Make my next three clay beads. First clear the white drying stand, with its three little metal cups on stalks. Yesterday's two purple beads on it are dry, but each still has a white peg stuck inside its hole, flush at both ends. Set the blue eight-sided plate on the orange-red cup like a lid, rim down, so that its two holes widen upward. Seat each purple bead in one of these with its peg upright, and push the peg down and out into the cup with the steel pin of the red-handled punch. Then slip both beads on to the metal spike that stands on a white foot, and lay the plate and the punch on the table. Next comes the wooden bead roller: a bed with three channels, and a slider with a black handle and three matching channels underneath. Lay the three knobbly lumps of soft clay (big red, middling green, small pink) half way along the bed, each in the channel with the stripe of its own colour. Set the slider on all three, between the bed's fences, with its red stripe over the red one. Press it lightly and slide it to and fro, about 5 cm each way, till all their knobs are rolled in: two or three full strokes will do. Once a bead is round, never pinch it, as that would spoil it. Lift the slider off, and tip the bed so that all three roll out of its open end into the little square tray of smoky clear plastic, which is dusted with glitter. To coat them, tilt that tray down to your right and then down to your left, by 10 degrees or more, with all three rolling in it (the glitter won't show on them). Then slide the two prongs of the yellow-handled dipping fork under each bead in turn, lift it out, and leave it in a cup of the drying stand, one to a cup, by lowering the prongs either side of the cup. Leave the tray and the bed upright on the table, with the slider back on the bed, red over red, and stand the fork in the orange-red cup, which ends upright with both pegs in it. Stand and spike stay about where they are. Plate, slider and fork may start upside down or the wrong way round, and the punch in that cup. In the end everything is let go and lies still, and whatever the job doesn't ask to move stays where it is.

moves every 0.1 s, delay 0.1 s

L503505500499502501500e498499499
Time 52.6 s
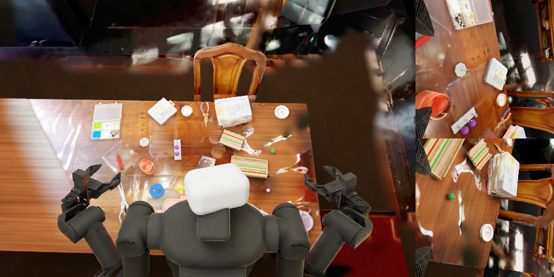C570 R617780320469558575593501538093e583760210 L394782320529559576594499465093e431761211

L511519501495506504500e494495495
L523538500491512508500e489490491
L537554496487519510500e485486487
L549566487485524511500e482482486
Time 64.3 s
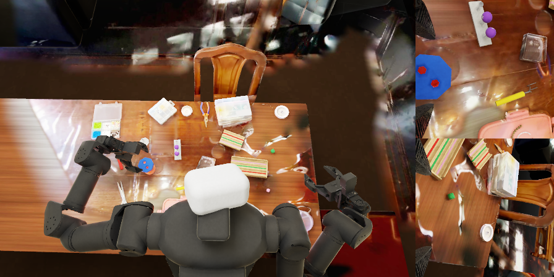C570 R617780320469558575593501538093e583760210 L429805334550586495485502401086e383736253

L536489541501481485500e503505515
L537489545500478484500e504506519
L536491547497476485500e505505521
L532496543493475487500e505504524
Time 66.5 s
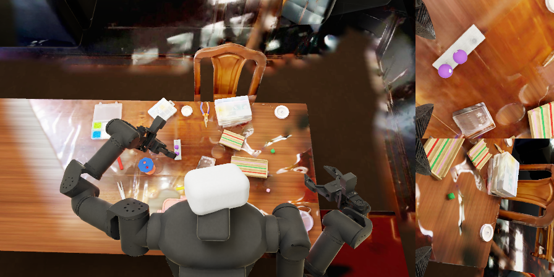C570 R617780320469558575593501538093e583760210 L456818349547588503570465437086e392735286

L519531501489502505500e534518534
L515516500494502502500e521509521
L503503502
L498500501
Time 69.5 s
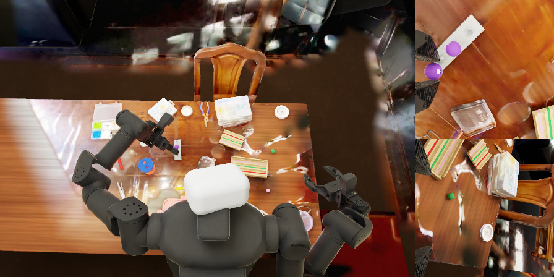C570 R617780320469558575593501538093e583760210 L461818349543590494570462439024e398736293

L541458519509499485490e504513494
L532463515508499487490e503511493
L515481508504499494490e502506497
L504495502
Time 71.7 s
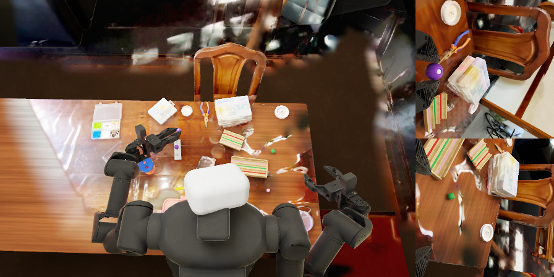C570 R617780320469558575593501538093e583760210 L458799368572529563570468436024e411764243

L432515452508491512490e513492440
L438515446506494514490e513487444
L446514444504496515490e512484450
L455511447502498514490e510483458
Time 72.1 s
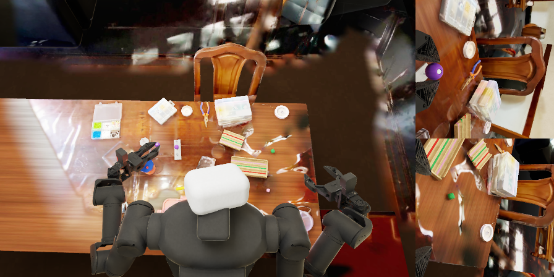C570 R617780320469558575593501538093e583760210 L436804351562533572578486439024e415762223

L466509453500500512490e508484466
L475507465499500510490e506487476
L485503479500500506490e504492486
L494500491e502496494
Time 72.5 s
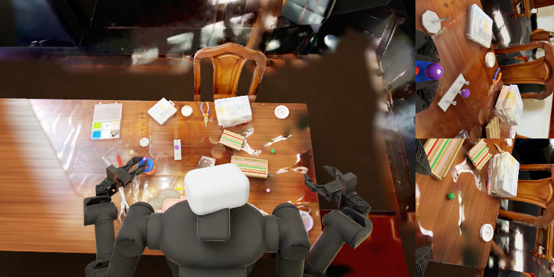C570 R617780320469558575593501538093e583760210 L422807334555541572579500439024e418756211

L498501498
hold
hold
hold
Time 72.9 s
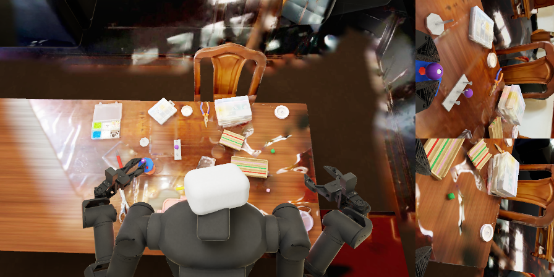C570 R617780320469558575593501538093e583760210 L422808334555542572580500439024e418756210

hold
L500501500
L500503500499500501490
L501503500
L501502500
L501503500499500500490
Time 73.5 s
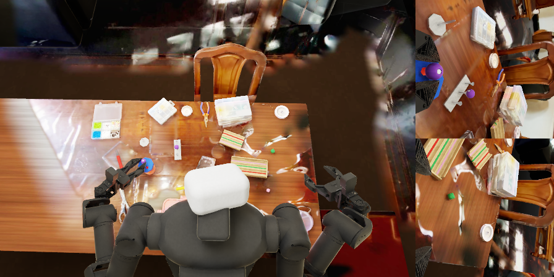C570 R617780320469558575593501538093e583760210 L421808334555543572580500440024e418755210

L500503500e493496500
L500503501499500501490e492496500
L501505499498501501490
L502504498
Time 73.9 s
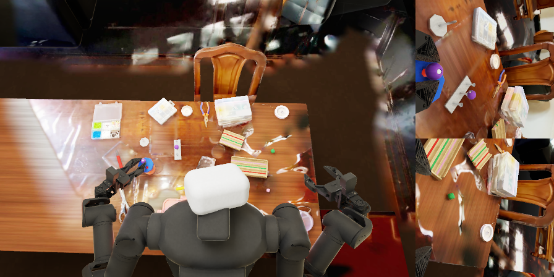C570 R617780320469558575593501538093e583760210 L421810334554544572580500440024e416755210

L501503499
L501504499
L501504499
hold
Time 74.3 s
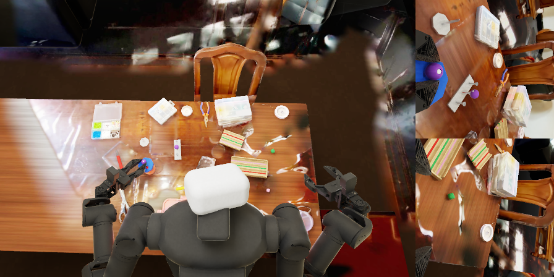C570 R617780320469558575593501538093e583760210 L421811334554545571580500440024e416755210

hold
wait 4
L500500501500500500514
L500500500500500500511
L500500500500500500509
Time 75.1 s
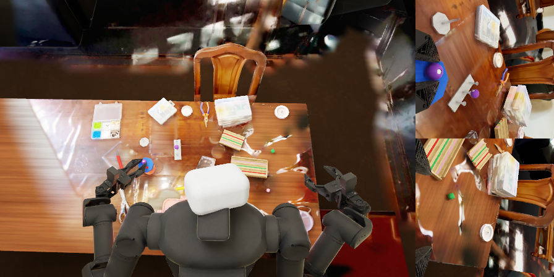C570 R617780320469558575593501538093e583760210 L422811334554544571579500439031e416755211

hold
hold
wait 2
L500479500
L500458500
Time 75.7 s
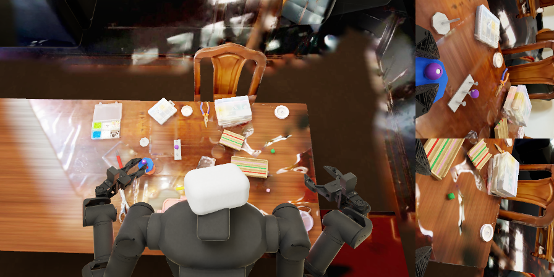C570 R617780320469558575593501538093e583760210 L422809333555545571580498440033e416754210

L498466501
L498488499
L499500498
hold
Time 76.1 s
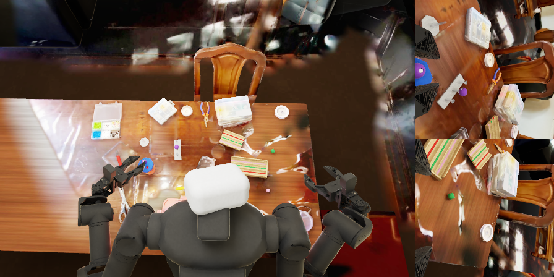C570 R617780320469558575593501538093e583760210 L422801334555544571579500439033e414752208

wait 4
L502500503501501500500e500502503
L510501510503505501500e499509512
L521502521506512503500e497517524
L531502529508518505500e495523537
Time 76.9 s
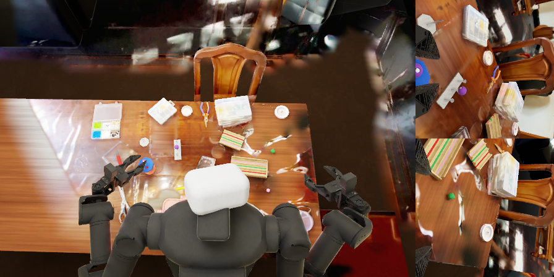C570 R617780320469558575593501538093e583760210 L425801337559543568574504433033e414755214

L538504534510522507500e495525547
L543506535510526510500e495524555
L544509532509529513500e494520560
L540510529508529515500e494514562
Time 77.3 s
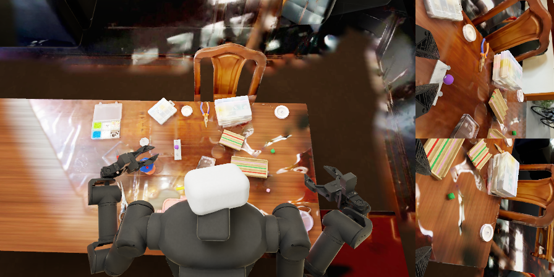C570 R617780320469558575593501538093e583760210 L440804347573544552549520415033e413763229

L532513523507528516500e495508560
L523513518505527517500e495503556
L513512514503523516500e495498548
L506508512502517513500e496496537
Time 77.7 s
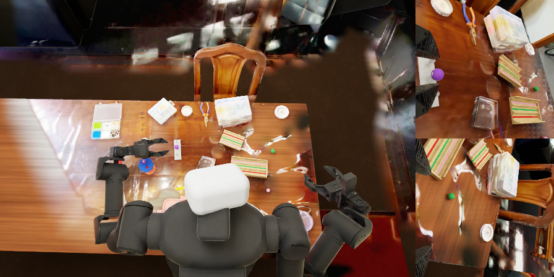C570 R617780320469558575593501538093e583760210 L452810354576560524502535406033e412766252

L502506507501510509500e498497522
L500502504501504504500e499499509
hold
hold
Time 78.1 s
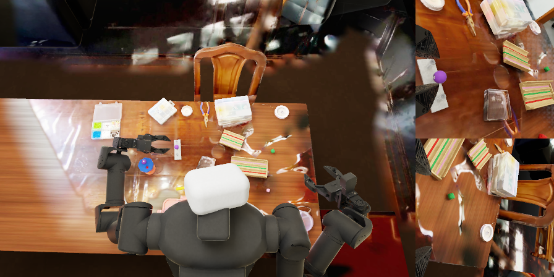C570 R617780320469558575593501538093e583760210 L452811356573565518491536407033e412765260

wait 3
L500508500e501500501
L500522500e503501504
L501527500e504501505
L502516499e503501503
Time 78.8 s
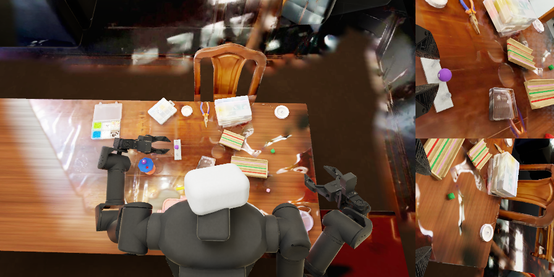C570 R617780320469558575593501538093e583760210 L452818356573566518491536407033e412765261

L502504500
hold
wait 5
L507507502500499499500e504502501
L520519506e512506505
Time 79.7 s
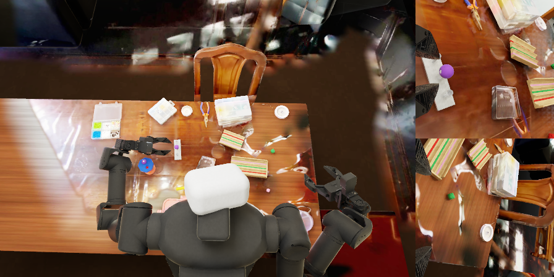C570 R617780320469558575593501538093e583760210 L453820357573565519492536407033e414766262

L526524504499499499500e515507506
L517512502e509504502
L504503500
hold
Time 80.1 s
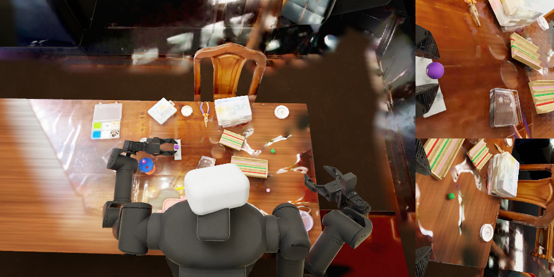C570 R617780320469558575593501538093e583760210 L460826357574565519493536407033e417767263

hold
hold
L499500500500500500466
L499500500500500500466
L499500500500500500475
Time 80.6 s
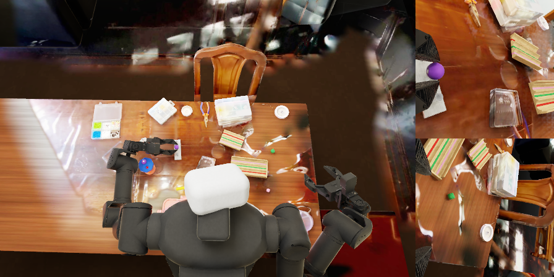C570 R617780320469558575593501538093e583760210 L459826357574565519493536407024e417767263

L500500500500500500477
L500500500500500500477
L500500500500500501477
L500485500
L500470499
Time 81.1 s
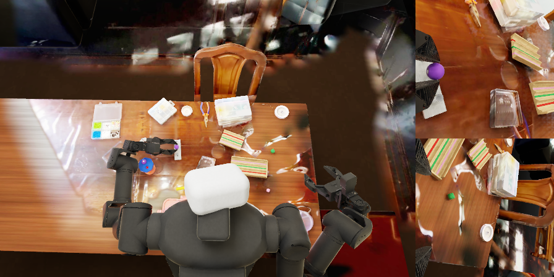C570 R617780320469558575593501538093e583760210 L460824357573566519493535407024e416767262

L492460493
L484459486
L480460483
L481459482
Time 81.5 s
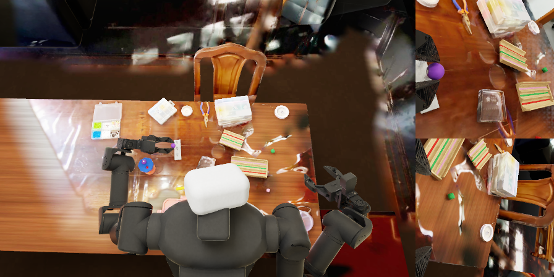C570 R617780320469558575593501538093e583760210 L455808353573565519493535407024e413766256

L481459482
L480459482e474484480
L487475490e479486487
L494494496
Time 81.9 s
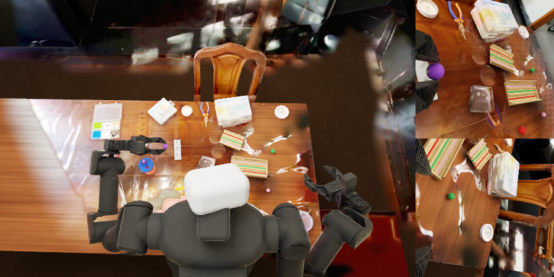C570 R617780320469558575593501538093e583760210 L448793348573565520493536407024e407763250

L501501498
L501501498
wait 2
L497502498500500501490e500500497
L489507495502499506490e497497490
L476512490503497513490e493493480
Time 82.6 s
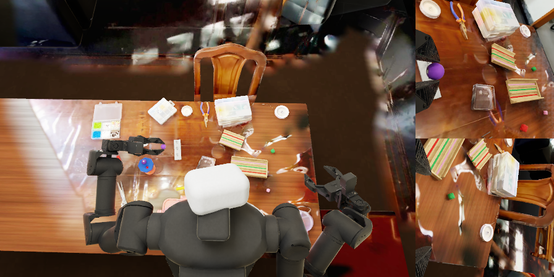C570 R617780320469558575593501538093e583760210 L447794347571568521492537407024e404761247

L465515483504497519490e490489471
L456515479506498524490e488484465
L449511475507500529490e485478460
L446504473508502533490e484471458
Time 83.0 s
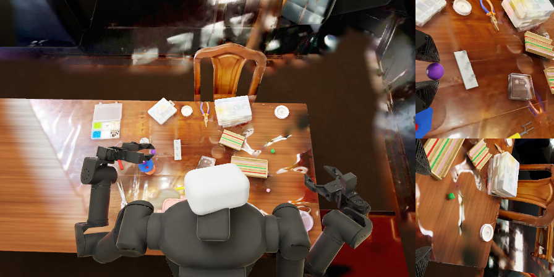C570 R617780320469558575593501538093e583760210 L429801340544585530482541411024e400754236

L448495473509506535490e483465459
L455485475510511536490e482460462
L464476479510515537490e482455467
L478470484509519536490e483453473
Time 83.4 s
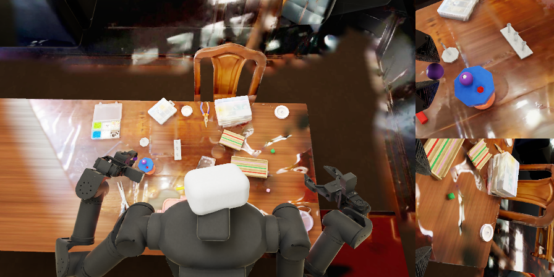C570 R617780320469558575593501538093e583760210 L409795332502591542450538422024e393740222

L494466488509523533490e484452480
L509465492508526530490e485453486
L521468494507527526490e486456492
L530471496506526522490e488460497
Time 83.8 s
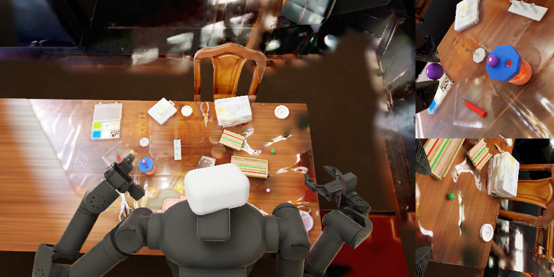C570 R617780320469558575593501538093e583760210 L410782330482579558415517451024e387723215

L533477495505524517490e490466500
L534482495504521513490e493473502
L526487495503516509490e494480503
L518493497501510505490e496488503
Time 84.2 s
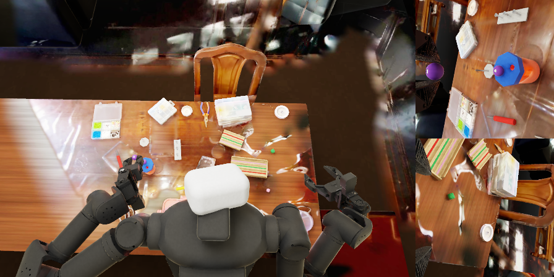C570 R617780320469558575593501538093e583760210 L423774328486571569402502478024e383712215

L507497498500503503490e498495502
L502499500
hold
hold
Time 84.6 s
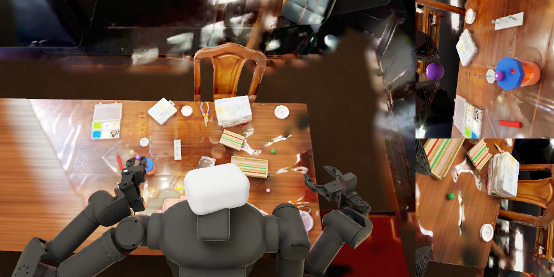C570 R617780320469558575593501538093e583760210 L424773328486571569402499481024e383710216

hold
L500502500e501501499
L499508503500499498490e500503501
L497516507501498497490e498507505
L497524508501497497490e497509510
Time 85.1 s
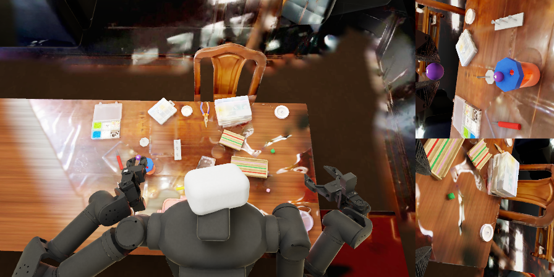C570 R617780320469558575593501538093e583760210 L423776329486570570402501480024e382712218

L498533506499497497490e495512513
L500539504e495513515
L501542501e495512515
L503545496e496510515
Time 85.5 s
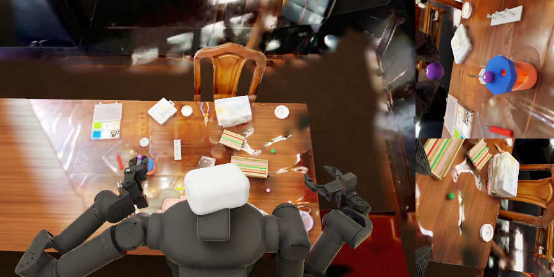C570 R617780320469558575593501538093e583760210 L422789332486570570403503477024e381716223

L504544492498501501490e496509515
L504540490498503502490e497508514
L504534489498503502490e497506511
L503526490498502502490e498504509
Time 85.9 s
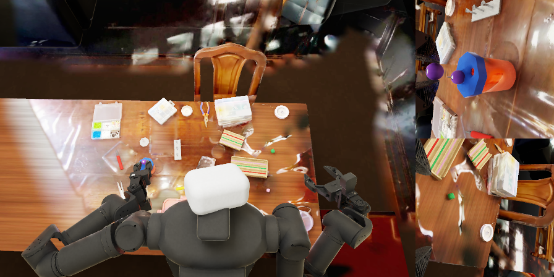C570 R617780320469558575593501538093e583760210 L424804329486571570402501480024e380719228

L503516493e499502505
L501506497e499500502
hold
hold
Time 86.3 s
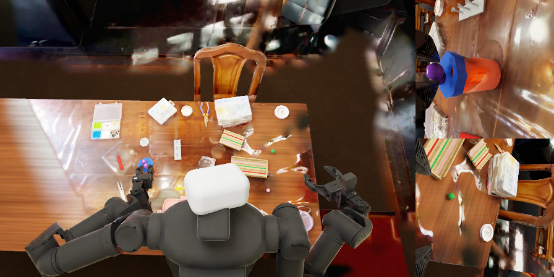C570 R617780320469558575593501538093e583760210 L424808328486571569402500481024e379719230

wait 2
L499502500499501500490
L500503500498501500490
L500503500
L500502501498500499490
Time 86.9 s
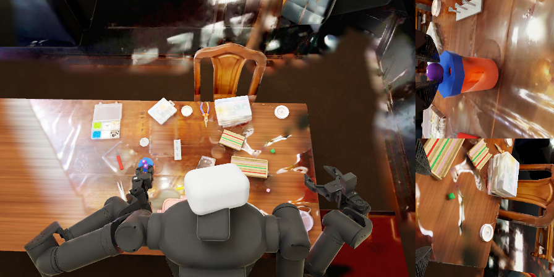C570 R617780320469558575593501538093e583760210 L424809327487572568402499481024e379719231

L500504499497499499490
L500501501
L501502501498500500490
L501504499496500499490
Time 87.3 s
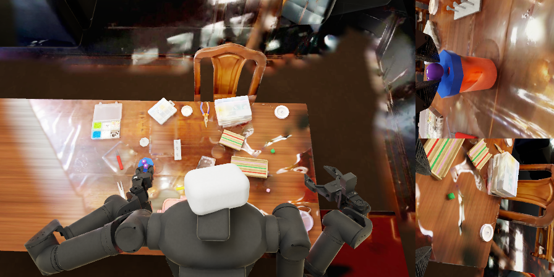C570 R617780320469558575593501538093e583760210 L424810327487575565402500480024e378719232

L500503501
L499501502
L500503501
L501504500
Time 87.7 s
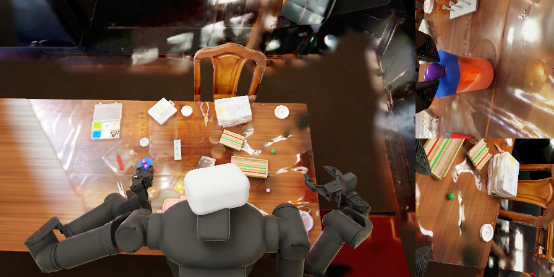C570 R617780320469558575593501538093e583760210 L424811327487576563402500480024e378719234

L501502500
hold
hold
hold
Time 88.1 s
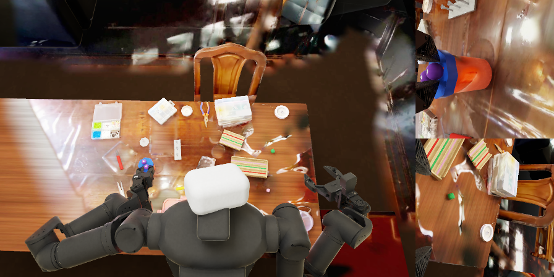C570 R617780320469558575593501538093e583760210 L424812327487576563402500480024e378719234

L500500501500500500514
L500500501500500500511
L500500500500500500509
hold
hold
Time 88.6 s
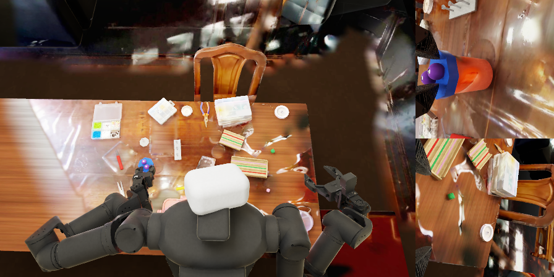C570 R617780320469558575593501538093e583760210 L424812327487576563402500480033e378719234

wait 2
L500480499
L500458500
L500466503
L498486504
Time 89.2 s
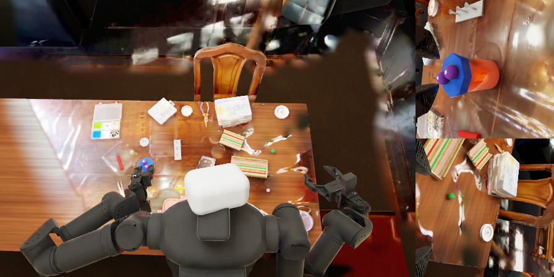C570 R617780320469558575593501538093e583760210 L425801327487576563402500481033e378716231

hold
hold
hold
L500489500
L500480500
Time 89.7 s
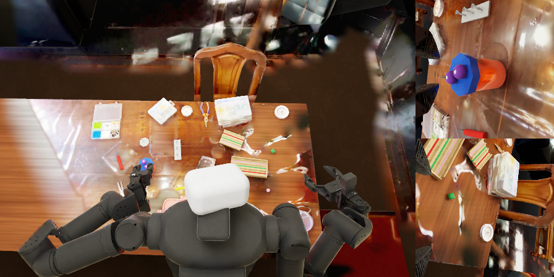C570 R617780320469558575593501538093e583760210 L424801327487577563402500481033e378715229

L500483502
L499493502
hold
hold
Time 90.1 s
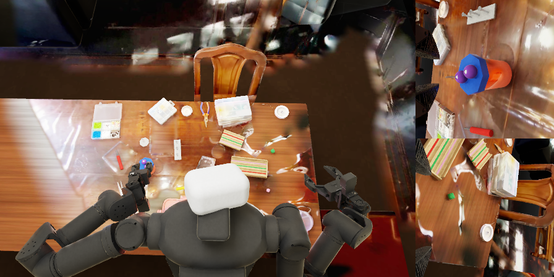C570 R617780320469558575593501538093e583760210 L424796327487576563402500480033e379715227

hold
L493503503e501502498
L474510510500497502500e504509495
L448519519501494505500e508520493
L431529523500491505500e511530494
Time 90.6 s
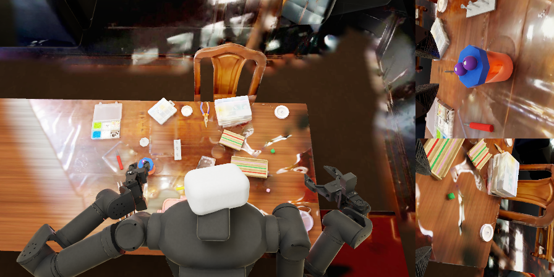C570 R617780320469558575593501538093e583760210 L418799330485576563402498479033e380717226

L424538521499489503500e514538497
L429543517498489499500e517542502
L442547510496489496500e518543507
L458545508496491494500e517539512
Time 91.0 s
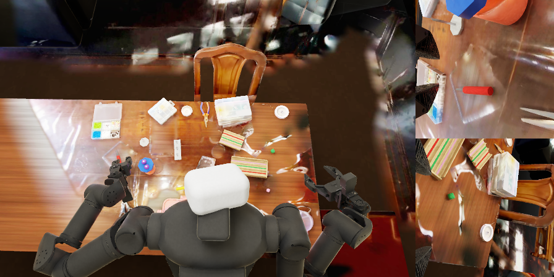C570 R617780320469558575593501538093e583760210 L387817338474578557407495465033e386732225

L476538507497494493500e514531514
L488524504498496495500e509520510
L496510503499498498500e504509505
L500502502
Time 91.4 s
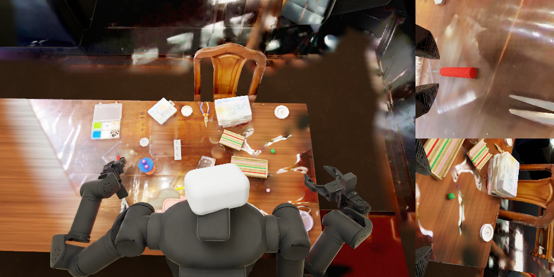C570 R617780320469558575593501538093e583760210 L381828339476582552409500459033e390742228

hold
hold
hold
L498510506e501504507
L493525515e501511520
